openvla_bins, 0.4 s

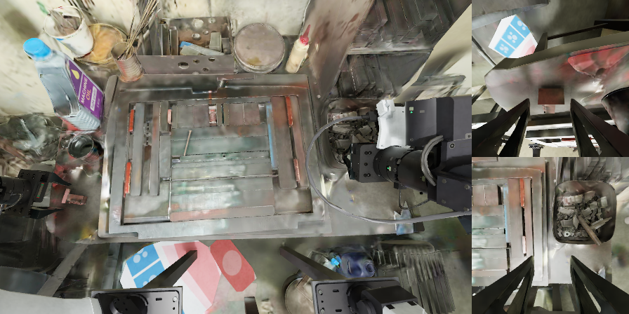R 255 -3 467, -3 -15 99, 100 -4 2, 55. L -454 102 587, 27 27 93, 14 -96 24, 61. Camera 605, 1 -26 -97

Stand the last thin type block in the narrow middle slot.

128 128 128 128 128 128 143 128 128 128 128 128 128 161
